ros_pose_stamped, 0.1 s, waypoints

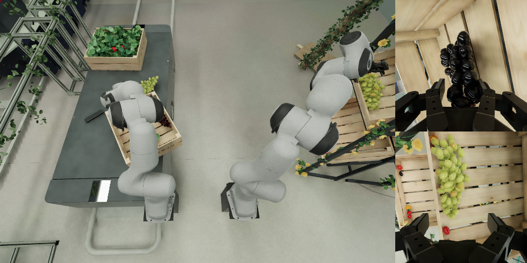R 460 -842 505, -4 -76 -65, -22 -63 74, 85. L 389 405 97, -69 -28 -67, 68 6 -73, 47. Camera -183 26 1204, 46 -1 -89, -2 -100 0
right_pose: {position: {x: 0.4602, y: -0.8420, z: 0.5052}, orientation: {x: 0.902, y: -0.110, z: 0.030, w: 0.415}}
right_gripper: {position: 0.0846}
left_pose: {position: {x: 0.3891, y: 0.4050, z: 0.0968}, orientation: {x: -0.584, y: -0.703, z: 0.357, w: 0.194}}
left_gripper: {position: 0.0465}

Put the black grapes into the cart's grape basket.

right_pose: {position: {x: 0.4595, y: -0.8415, z: 0.5051}, orientation: {x: 0.903, y: -0.110, z: 0.029, w: 0.414}}
right_gripper: {position: 0.0847}
left_pose: {position: {x: 0.3952, y: 0.4088, z: 0.0848}, orientation: {x: -0.584, y: -0.703, z: 0.356, w: 0.194}}
left_gripper: {position: 0.0604}
